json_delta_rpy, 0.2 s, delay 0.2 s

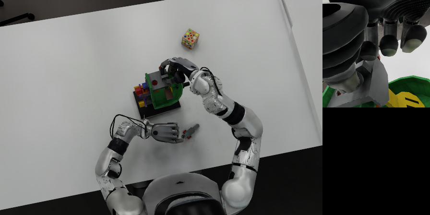R 386 -12 239, -9 70 -71, -99 -13 -1, 13, tips -6 -85 130, -8 -111 130, 2 -77 89, 16 -82 84, 33 -86 75. L 214 -44 66, 1 -69 -73, -44 -65 61, 32, tips -6 74 134, -7 119 133, 3 80 84, 18 83 80, 32 84 73. Camera 136 38 864, 24 -4 -97, -17 -99 0

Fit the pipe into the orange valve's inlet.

{"right": {"grip": 0.19}, "left": {"position": {"x": 0.3, "y": 0.0, "z": 0.6}, "grip": 0.33}}
